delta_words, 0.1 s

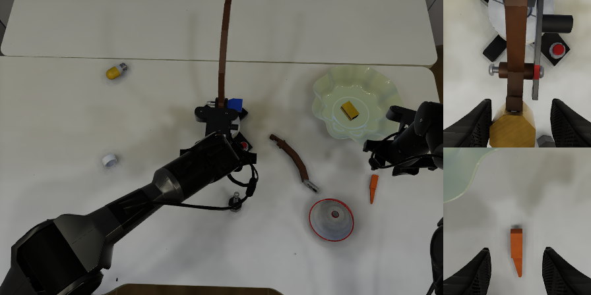R 363 794 278, -2 100 -2, 95 1 -30, 38. L -4 740 284, 2 93 36, 100 0 -6, 44. Camera 863, 0 93 38, 100 0 0

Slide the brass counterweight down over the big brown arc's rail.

R right 0 tipaway 0 open 1 L left 2 up 4 near 1 tipaway 0 open 1
